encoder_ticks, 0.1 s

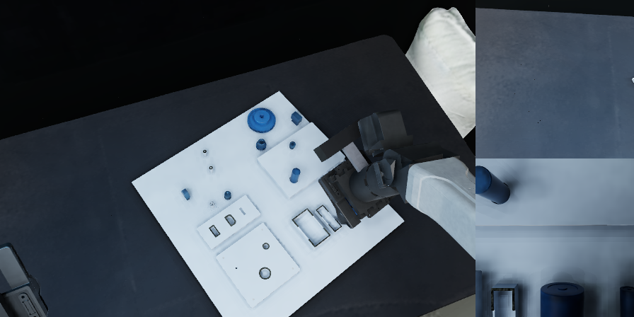R joints -11 96 61 -40 -9 -24, 308 -299 32, 29 11 -95, 26 -97 -3, 53. L joints 0 71 69 -41 0 -1, 330 250 208, 72 0 -69, 1 -100 2, 74. Camera 148 7 755, 42 -18 -89, -37 -93 1
1928,3144,2747,1597,1945,1776,53,2051,2861,2837,1578,2049,2038,74

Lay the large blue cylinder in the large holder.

1942,3163,2774,1623,1960,1792,53,2051,2861,2837,1578,2049,2038,74
